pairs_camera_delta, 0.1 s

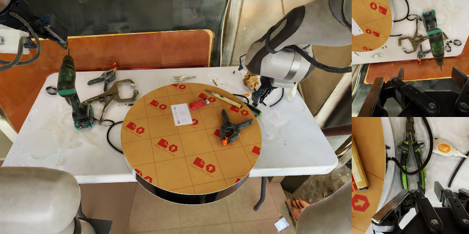R 331 -61 909, -7 59 81, 76 -50 43, 30. L -315 -177 559, 6 21 98, -100 -5 7, 88. Camera 694, -1 -66 -75

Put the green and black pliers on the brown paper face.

R: position x=+1 y=+2 z=+1 rotation rx=+0.3 ry=-0.7 rz=-0.3 grip=-1 | L: grip=+1
